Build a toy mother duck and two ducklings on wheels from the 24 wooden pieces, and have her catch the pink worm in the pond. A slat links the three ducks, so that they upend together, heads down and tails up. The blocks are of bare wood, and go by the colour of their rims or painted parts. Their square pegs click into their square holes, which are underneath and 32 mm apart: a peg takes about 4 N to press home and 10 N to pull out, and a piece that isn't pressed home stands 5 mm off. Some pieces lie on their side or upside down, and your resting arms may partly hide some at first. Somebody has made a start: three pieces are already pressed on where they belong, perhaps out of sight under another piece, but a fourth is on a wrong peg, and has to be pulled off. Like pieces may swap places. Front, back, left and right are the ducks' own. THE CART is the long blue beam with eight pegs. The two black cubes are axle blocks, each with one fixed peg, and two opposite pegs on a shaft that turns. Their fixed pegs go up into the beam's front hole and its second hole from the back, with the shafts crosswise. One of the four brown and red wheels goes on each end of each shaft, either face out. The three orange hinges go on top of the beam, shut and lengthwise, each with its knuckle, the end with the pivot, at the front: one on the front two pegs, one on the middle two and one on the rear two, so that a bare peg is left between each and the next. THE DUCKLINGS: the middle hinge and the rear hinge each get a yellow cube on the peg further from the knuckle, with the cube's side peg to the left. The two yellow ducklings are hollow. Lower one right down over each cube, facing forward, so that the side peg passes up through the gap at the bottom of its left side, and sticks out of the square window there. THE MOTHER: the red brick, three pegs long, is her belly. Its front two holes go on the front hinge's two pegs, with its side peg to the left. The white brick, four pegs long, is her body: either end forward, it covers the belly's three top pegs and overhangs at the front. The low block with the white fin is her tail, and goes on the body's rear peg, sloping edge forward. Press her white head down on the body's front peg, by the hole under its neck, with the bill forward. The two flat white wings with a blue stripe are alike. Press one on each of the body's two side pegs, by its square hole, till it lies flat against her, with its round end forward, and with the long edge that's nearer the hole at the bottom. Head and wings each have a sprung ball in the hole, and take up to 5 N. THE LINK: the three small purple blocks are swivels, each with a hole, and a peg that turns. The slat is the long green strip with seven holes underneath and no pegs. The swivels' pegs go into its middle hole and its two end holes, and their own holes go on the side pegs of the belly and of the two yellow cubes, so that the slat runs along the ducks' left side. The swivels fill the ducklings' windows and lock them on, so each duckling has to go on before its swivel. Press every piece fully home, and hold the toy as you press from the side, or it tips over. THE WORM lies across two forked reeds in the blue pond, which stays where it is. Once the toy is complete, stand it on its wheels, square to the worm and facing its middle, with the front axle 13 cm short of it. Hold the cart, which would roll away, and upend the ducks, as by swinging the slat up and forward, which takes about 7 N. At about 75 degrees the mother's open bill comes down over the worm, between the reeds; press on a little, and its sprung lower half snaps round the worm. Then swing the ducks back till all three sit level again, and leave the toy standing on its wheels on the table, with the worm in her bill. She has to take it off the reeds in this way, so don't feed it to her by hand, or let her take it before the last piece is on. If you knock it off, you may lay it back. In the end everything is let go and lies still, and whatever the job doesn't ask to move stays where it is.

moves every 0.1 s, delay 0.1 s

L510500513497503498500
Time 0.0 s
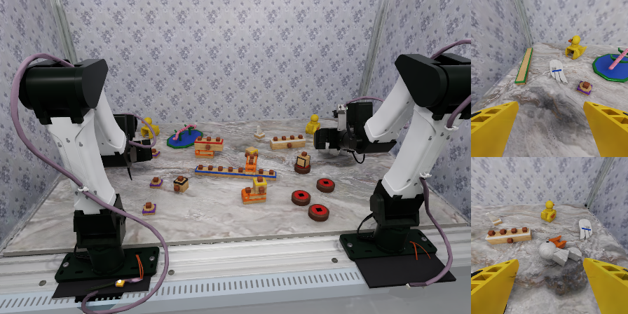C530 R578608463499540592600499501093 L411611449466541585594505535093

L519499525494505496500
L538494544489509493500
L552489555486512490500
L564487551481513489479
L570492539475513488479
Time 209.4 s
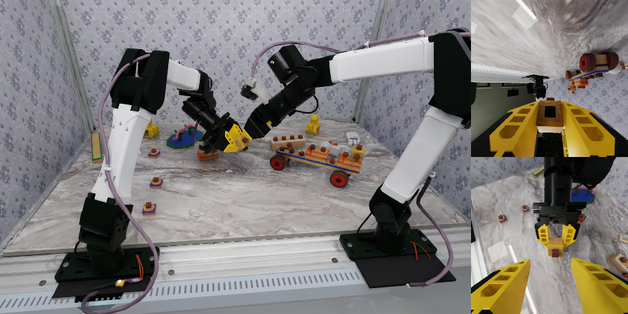C530 R507586429436570531544500590058 L501602435575554463547495588031

L496476485490496498490
L496476485490497498490
L496479487491497499490
L497487490492498500490
L498495493494499501490
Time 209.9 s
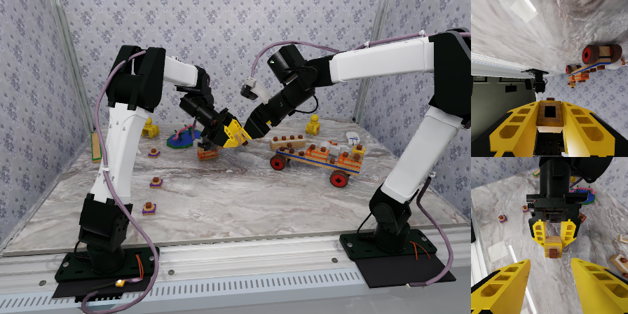C530 R507585429436570531543500590058 L501597433578551463545497589031

L498500495496500501490
L499502497
L499502499
L500502500
L500502501
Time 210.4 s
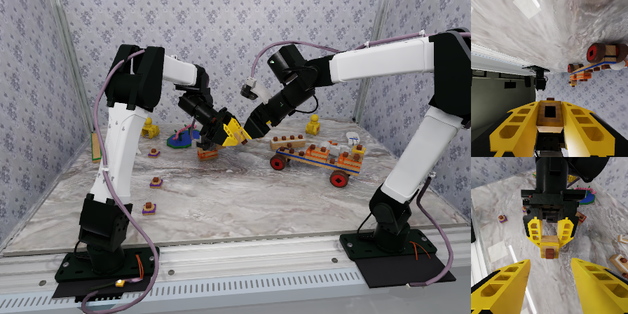C530 R507585429436570531543500590058 L500595431578549461544503590031

L500502501
L500502501
L500502501
L500502501
L500502501
L500502501
L500502501
L500502501
L500502501
L500502501
L500502501
R497505502 L500502501
R493509503 L500502501
R492510504 L500502501
R491510506 L500502501
R491507507 L500502501
R490506508 L500502501
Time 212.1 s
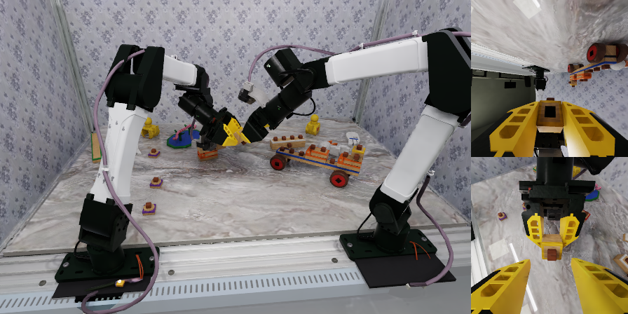C530 R506588429437572529543501590058 L500595431578549461544503590031

R488506508502501502500
R490504508502502502500
R491504508502502502500
R491504508502502502500
R491503508502502503500
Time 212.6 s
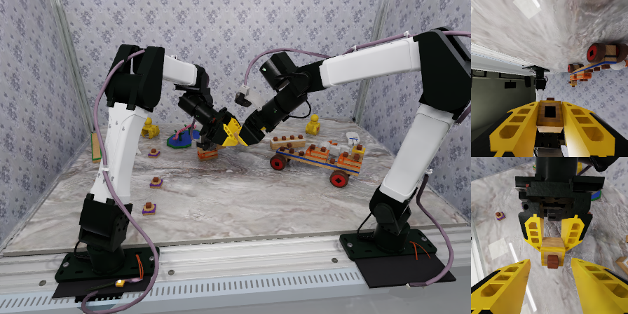C530 R504590430438573529542500591058 L500595431578549461544502590031

R492503507501502502500
R494501507501502503500
R495500506501502502500
R495499506501502503500
R495500506501502503500
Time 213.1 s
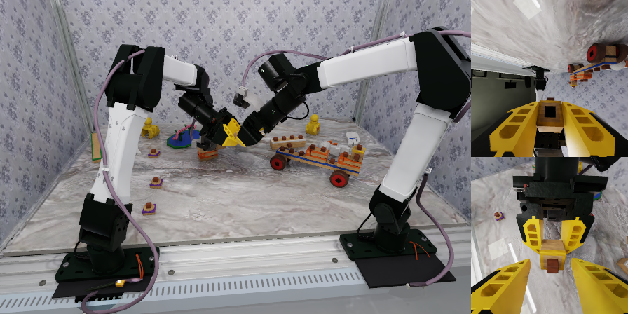C530 R503591430437572529542500591058 L500596431578549461544503590031

R496500505
R498500503
R500501501
R501503500
R501503499
